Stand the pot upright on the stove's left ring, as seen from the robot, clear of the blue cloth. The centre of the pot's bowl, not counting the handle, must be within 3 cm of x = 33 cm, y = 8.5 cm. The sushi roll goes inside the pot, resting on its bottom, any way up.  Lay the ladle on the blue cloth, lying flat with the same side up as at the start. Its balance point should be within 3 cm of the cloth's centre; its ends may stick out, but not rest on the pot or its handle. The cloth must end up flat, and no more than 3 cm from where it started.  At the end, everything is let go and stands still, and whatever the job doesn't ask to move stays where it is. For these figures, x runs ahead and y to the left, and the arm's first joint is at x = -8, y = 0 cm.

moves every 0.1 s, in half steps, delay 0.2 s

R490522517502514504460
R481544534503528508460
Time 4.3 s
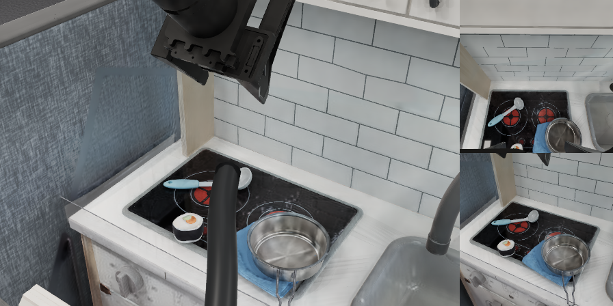C535 R503574386540568561584499445066

R481552526501528510474
R478586520494536517500
R480604522492544517509
R480598520490538517500
R480600518492544517500
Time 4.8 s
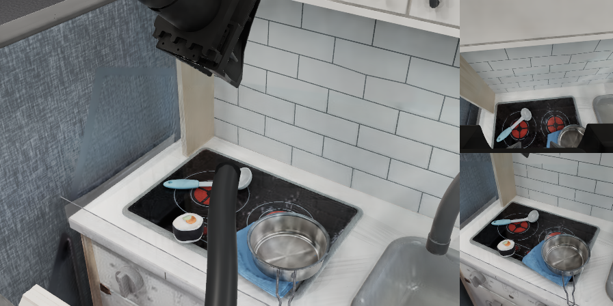C535 R499576395547565560576505435033

R482598524493550515500
R484588516493540513500
R484594516493544515500
R484590520497548512500
R484578516497538510500
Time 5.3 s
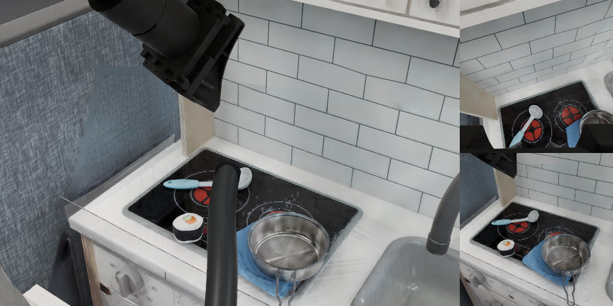C535 R495588401554569549559510420033

R482576522499540510500
R483572528501546510500
R485566528501538508500
R483566528501538508500
R487556526503538508500
